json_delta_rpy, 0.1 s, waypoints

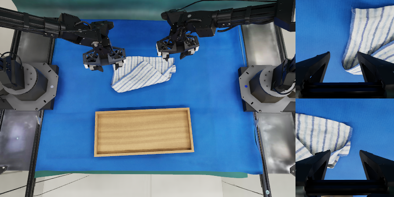R 116 -103 65, -1 1 -100, 17 -98 -1, 51. L 69 158 58, 0 1 -100, 16 -99 -1, 47. Camera -278 8 790, 29 -1 -96, 1 -100 1

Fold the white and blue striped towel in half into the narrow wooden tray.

{"right": {"position": {"x": 1.2, "y": -4.6, "z": -8.1}, "rotation": {"roll": 0.4, "pitch": -0.5, "yaw": 0.2}, "grip": 0.75}, "left": {"position": {"x": 1.4, "y": -2.0, "z": -3.0}, "rotation": {"roll": -1.2, "pitch": -0.1, "yaw": 0.1}}}
